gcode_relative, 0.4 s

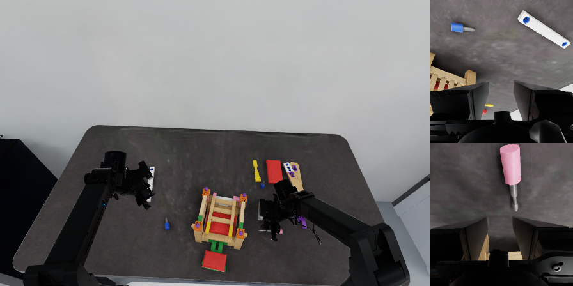R 291 -146 33, 5 38 -92, -98 19 3, 31. L 335 275 168, 37 -35 -86, 79 60 10, 32. Camera -55 41 886, 66 1 -75, 4 -100 2

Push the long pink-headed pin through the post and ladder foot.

T1 G91 G1 X-10.6 Y-9.4 Z0.2 A-11.6 B1.8 C3.6 S27.6
T2 G91 G1 X-0.5 Y-0.2 Z0.2 A0.0 B0.0 C0.0 S33.2
